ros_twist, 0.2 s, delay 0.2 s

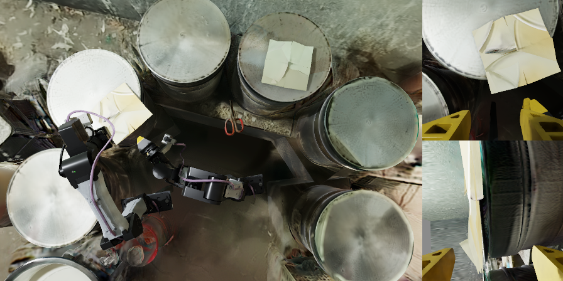R 260 156 893, 84 52 -18, -14 -11 -98, 64. L 280 259 1118, 42 9 -90, 25 -97 2, 39. Camera 132 -79 2111, 7 -3 -100, -17 -98 2

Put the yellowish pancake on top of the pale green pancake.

right_twist: {linear: {x: -0.002, y: 0.001, z: -0.001}, angular: {x: 0.00, y: 0.00, z: 0.00}}
right_gripper: {position: 0.065}
left_twist: {linear: {x: 0.000, y: 0.000, z: 0.000}, angular: {x: 0.00, y: 0.00, z: 0.00}}
left_gripper: {position: 0.040}
